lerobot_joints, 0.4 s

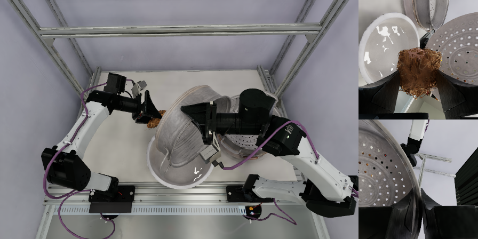R joints 56 59 85 -37 -26 -103, 140 -20 483, 12 98 -18, -10 19 98, 10. L joints -14 81 75 -52 53 -26, 248 96 267, 12 -85 -52, -12 -53 84, 64. Camera -165 -16 953, 51 2 -86, 1 -100 -2
{"right_j1.pos": 55.8, "right_j2.pos": 59.0, "right_j3.pos": 84.5, "right_j4.pos": -37.3, "right_j5.pos": -26.3, "right_j6.pos": -102.5, "right_grip.pos": 12, "left_j1.pos": -14.1, "left_j2.pos": 81.0, "left_j3.pos": 74.7, "left_j4.pos": -51.9, "left_j5.pos": 52.9, "left_j6.pos": -26.4, "left_grip.pos": 76}

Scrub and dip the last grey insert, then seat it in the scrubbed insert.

{"right_j1.pos": 53.5, "right_j2.pos": 62.8, "right_j3.pos": 103.0, "right_j4.pos": -57.6, "right_j5.pos": -12.9, "right_j6.pos": -93.5, "right_grip.pos": 0, "left_j1.pos": -23.7, "left_j2.pos": 75.4, "left_j3.pos": 67.5, "left_j4.pos": -46.3, "left_j5.pos": 36.1, "left_j6.pos": -14.4, "left_grip.pos": 29}
